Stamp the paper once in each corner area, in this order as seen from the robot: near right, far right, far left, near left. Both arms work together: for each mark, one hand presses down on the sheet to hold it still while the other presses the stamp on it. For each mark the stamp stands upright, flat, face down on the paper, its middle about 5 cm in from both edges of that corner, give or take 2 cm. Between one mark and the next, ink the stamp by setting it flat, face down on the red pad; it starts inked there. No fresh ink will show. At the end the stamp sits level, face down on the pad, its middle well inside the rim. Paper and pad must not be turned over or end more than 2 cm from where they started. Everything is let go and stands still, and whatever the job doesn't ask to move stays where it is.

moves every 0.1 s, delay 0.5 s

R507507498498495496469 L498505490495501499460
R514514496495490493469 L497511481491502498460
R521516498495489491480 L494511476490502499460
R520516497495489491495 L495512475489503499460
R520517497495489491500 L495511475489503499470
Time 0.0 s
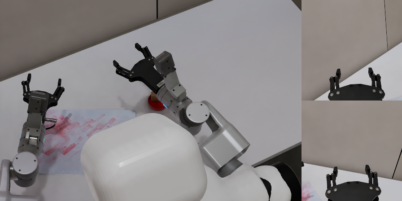C557 R477767462431493572572494569073e571781350 L424773446505499600597522495072e424777298

R520517497495489491500 L495511476490502499487
R520517498495490490500 L495511476490502498500
R520517498495490490500 L495512475489502498500
R519516497495489491500 L495512475489502499500
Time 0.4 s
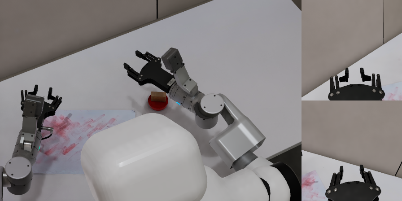C557 R482772460421504561561492579042e580777353 L423777439509512599598519489022e422776292

R520516498495489491500 L496511476490503499500
R520516499495489491500 L495511476490503498500
R519516498494489491500 L494512476489502498500
R517515498495490492500 L495511478490502499500
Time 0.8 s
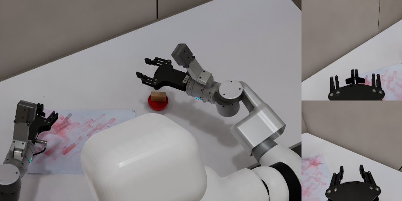C557 R489779458414520546546491589042e589770358 L421783429513527595598514483000e417772284

R515512499496492493500 L496508481492502499500
R512510500497494494500 L496507485493501499500
R507505501498497497500 L498504492496501500500
R506505500498497498500 L499503493497501500500
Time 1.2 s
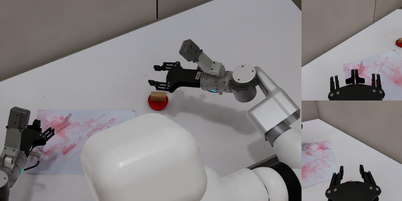C557 R497786456410534529528493596042e595763364 L420788419517541589597507478000e413767278

R506506499498496497500 L499503492497501500500
R507505500499496497500 L498503492497501500500
R506504500499497497500 L498503493497500499500
R506505500499497497500 L498503493497500499500
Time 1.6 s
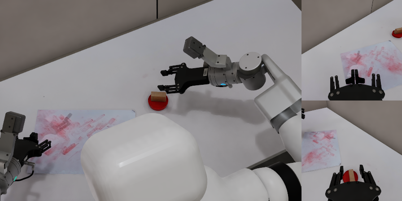C557 R502790455411543518518496598042e597759369 L419791413520550584597503475000e410763275

R505504499499497498500 L499503493497501499500
R505504500499498498500 L499503494497501500500
R503503501 L499502497
hold
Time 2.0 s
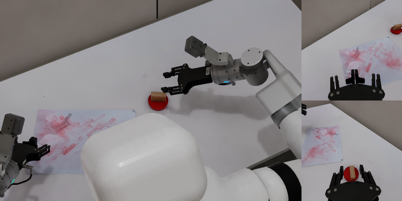C557 R504792455412546512512498599042e597757372 L418793410521554582596502474000e409761274

hold
hold
R495506501 L497510498
R490512503500499500500 L494521496
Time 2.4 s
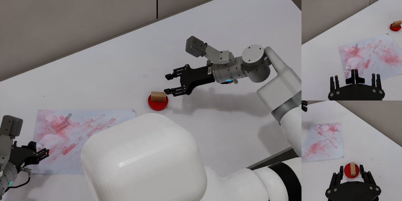C557 R506794454413549508508499600042e597756374 L418794407522557579596500473000e408760273

R487515503 L493530494
R489515504 L495531494
R490516503500499500500 L497531495
R492516502e492501507 L498529496
R495510501e497498506 L499519497
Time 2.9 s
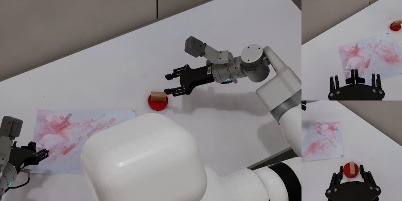C557 R506795455414550508508499600042e596756374 L418795407522557579596500473000e408760272

R497510501 L500516498
R497510502 L500516500
R496510501 L500517499
R497507501 L500513500
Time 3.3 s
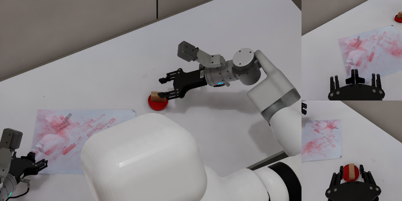C557 R501802456413550506507499600042e591759376 L415807405522557579596501473000e410761271

R498507501 L500509500
R498508500 L501506500
R498508500 L500505500
R498507500 L500506500
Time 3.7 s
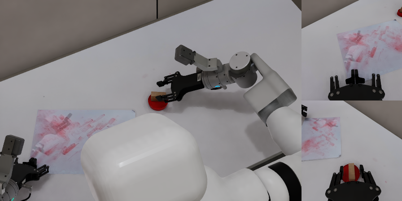C557 R500807456414550506506499600042e590759378 L415814404522557579596500473000e411762272

R498507501 L500506500
R498505500e499497504 L501504501
R499502500e501497504 L501503500
L501503499
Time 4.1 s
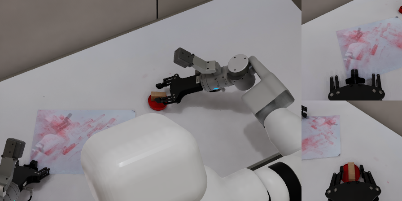C557 R499810456413550506506499600042e588760378 L414817404522558579596500473000e412763272

L501503499
L501503499
L501503499
L501502499
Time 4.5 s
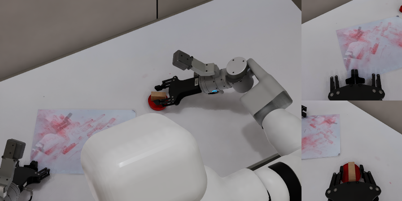C557 R498812456413550506506500600042e587761378 L414818404522557579596500473000e412764273

L501502499
L501502499
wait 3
R500500500500499500460
R500500500500499500460
R499500500500500500471
R499501499500500500484
R499501499499500500484
R500500500499500500484
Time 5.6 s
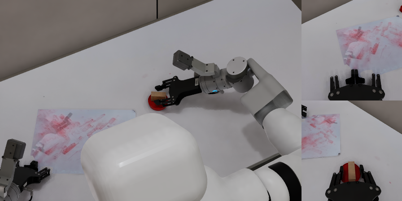C557 R499812457413550506506499600035e588760379 L414818405522557579596500473000e412764273

R500500500
hold
hold
hold
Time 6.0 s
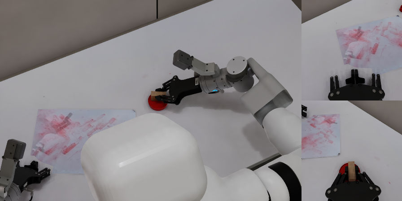C557 R499812457413550506506499600016e588760379 L414819404522557579596500473000e412764273

R500492503 L499500500
R499484506 L499499500
R494483497501501500490
R489487486501503500490
R486495475501503500490
R486498474501503500490
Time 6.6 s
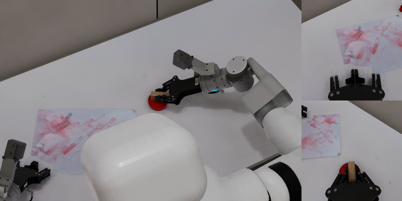C557 R499812457413550505506500600016e588760379 L415819404522557579596500473000e412764273

R486500473500503500490
R486499473500502501490
R486499473500502501490
R486499475500503500490
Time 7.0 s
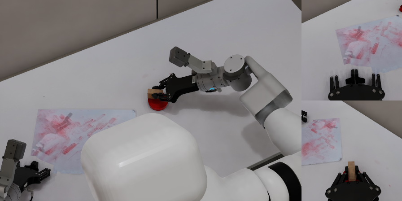C557 R495807454414550509510500600017e590760377 L415819404522557579596500473000e412764273

R485499474500503500490
R485498473500503500490
R485499473500503500490
R485498474500503501490
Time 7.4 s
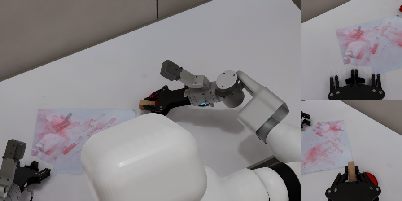C557 R490807444414549513514499599017e594761370 L415819404522557579596500473000e412764273

R485499474500503501490
R485499473500503500490
R485499473500503500490
R484499473500503501490
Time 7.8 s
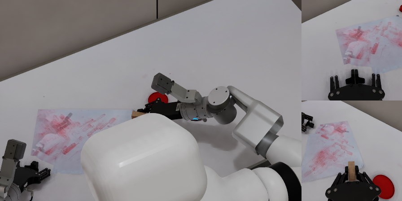C557 R485807436415550517519499598017e596762364 L415819404522557579596500473000e412764273

R485500473499503501490
R485500472499503500490
R485501474500503500490
R485503475
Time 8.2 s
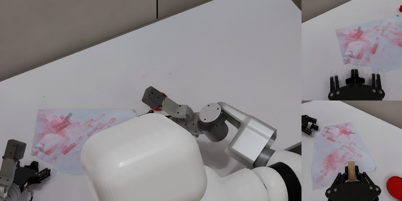C557 R479807425416550523526499597017e596765358 L415819404522557579596500473000e412764273

R491503483500501501490
R495507490500502500490
R496510493
R496510492499501501490
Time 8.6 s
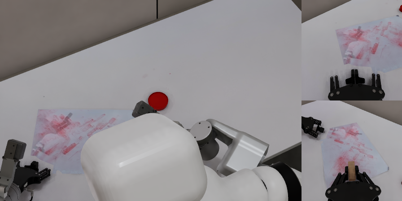C557 R474807417418550527530499595017e595768352 L415819404522557579596500473000e412764273

R497509495
R498506496500501500490
R499506498
R499506499
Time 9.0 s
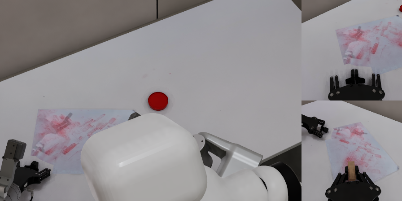C557 R470809410418550529533499594017e593770347 L415819404522557579596500473000e412764273

R500507500
R500507500
R500505499
R501505499
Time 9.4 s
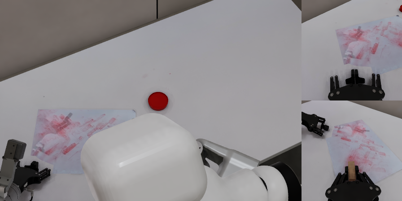C557 R469813408419550530535500594017e592772346 L415819404522557579596500473000e412764273

R501504499
R501504499
R502504499
R502504499
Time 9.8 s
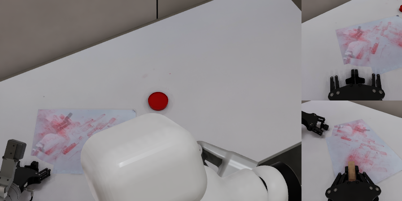C557 R469814408418549531535500594017e591772345 L415819404522557579596500473000e412764273

R502504499
R501504499
R501504499
R502504499
R502504499
R502504499
R502504499
R502495499
R502488499
R504481505500502500490
R506475512501504501490
R510481519501504501490
R512487523501504501490
R514493525501505500490
R514495526501505500490
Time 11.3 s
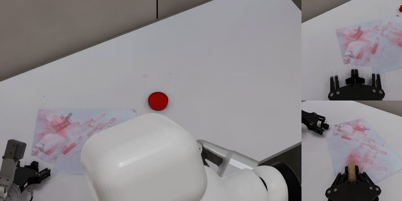C557 R469813408419550530535500594017e592772346 L415819404522557579596500473000e412764273

R514496526501504501490
R515496526501504501490
R515496526501505500490
R514495526501505500490
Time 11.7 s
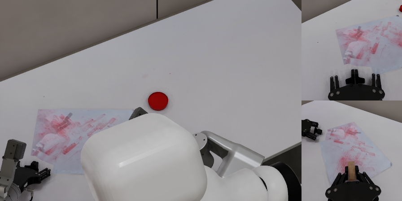C557 R473808415421550535541500591017e593771346 L415819404522557579596500473000e412764273

R513495526501504501490
R514496526501504501490
R514495527502505501490
R514495526502504501490
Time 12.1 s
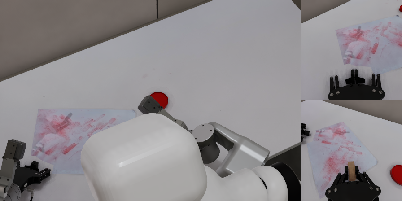C557 R479808423423550539546501589017e593770347 L415819404522557579596500473000e412764273

R514495526501504501490
R514495527501505500490
R514494526501505500490
R514495526501504501490
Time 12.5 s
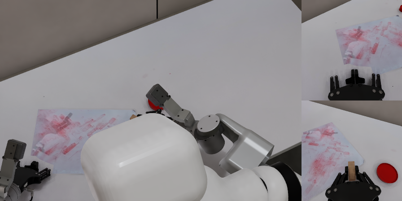C557 R485808434426550545552500586017e593770349 L415819404522557579596500473000e412764273

R514496526501504501490
R513496524501504500490
R508495516501503500490
R506498512501502501490
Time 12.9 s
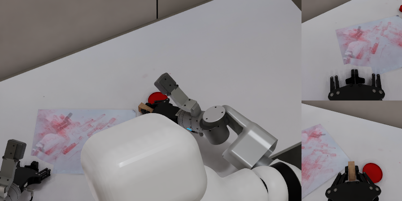C557 R490808443429550549556500583017e592770351 L415819404522557579596500473000e412764273

R506502510501502501490
R506502510501502501490
R504500508501502501490
R502498506
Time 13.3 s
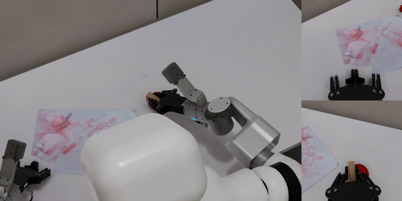C557 R496808452432551553561500579017e591770354 L415819404522557579596500473000e412764273

R500499502
R499500500
R499503499
R499504498
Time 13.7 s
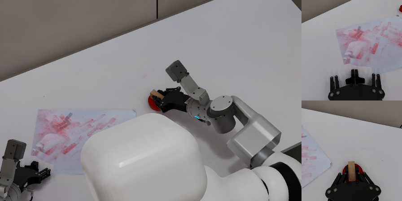C557 R499810456434551555564500577017e590771355 L415819404522557579596500473000e412764273

R499502498
R499502498
R499501498
R499501498
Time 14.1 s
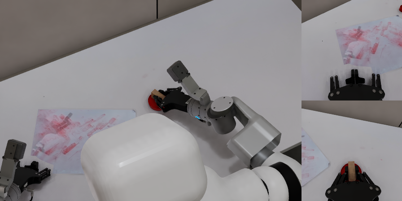C557 R499812457434550556564500576017e590771354 L415819404522557579596500473000e412764273

R499502498
R499502498
R499501498
R500501499
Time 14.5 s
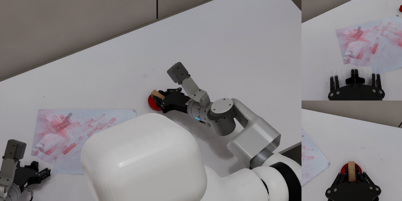C557 R499812457434549556565500576017e590771354 L415819404522557579596500473000e412764273

R500501499
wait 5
R499493502
R499485505 L499498500
R491482501501499500490
R483480498503498501490
R477485492502498501490 L499498501
R477489489502498501490 L499499501
R476490488502497501490 L499499501
R477491488502498501490 L499499501
R476491489502498501490
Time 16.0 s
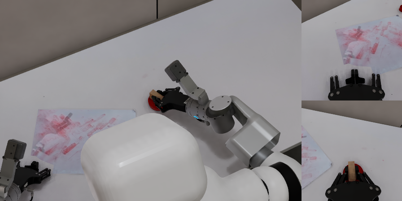C557 R497810455433551554563501577017e590771355 L415819404522557579596500473000e412764272

R476492488502497501490
R477491489502498501490
R477491489502498501490
R476494488502497501490
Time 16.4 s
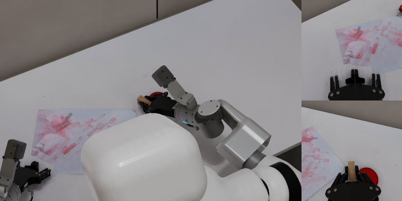C557 R488809449431551552561500580017e587773354 L415819404522558579596500473000e412764272

R479496490
R486496496
R491500500501499501490
R494503502
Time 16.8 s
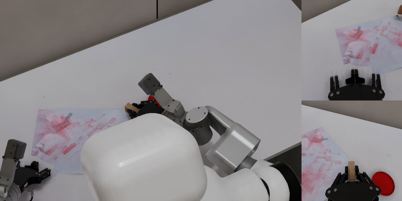C557 R479809442430551549558500582017e584775354 L415819404522558579596500473000e412764273

R495504501502499501490
R495501502
R497499503
R498499505
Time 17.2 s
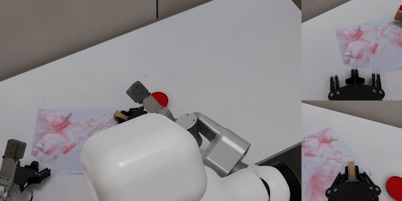C557 R472810437428551547555500583017e581777353 L415819404522557579596500473000e412764273

R500499506
R501501506
R501503505
R501503504
